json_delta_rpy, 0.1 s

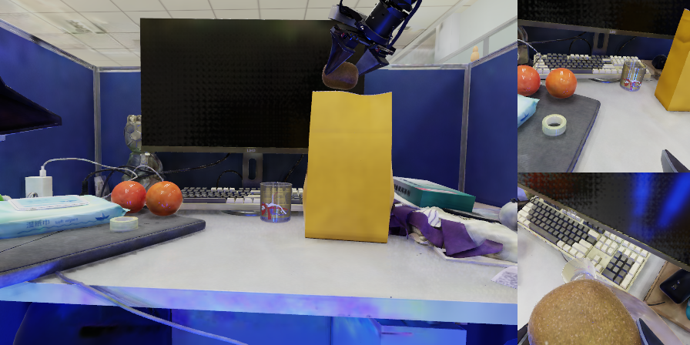R 525 -189 330, 68 44 -60, 53 -85 -2, 62. L 232 228 185, 93 -37 -5, -36 -92 16, 89. Camera -56 -20 158, 100 0 -6, 0 -100 1

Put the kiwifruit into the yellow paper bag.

{"right": {"position": {"x": -0.6, "y": 0.4, "z": -0.2}, "grip": 1.00}}
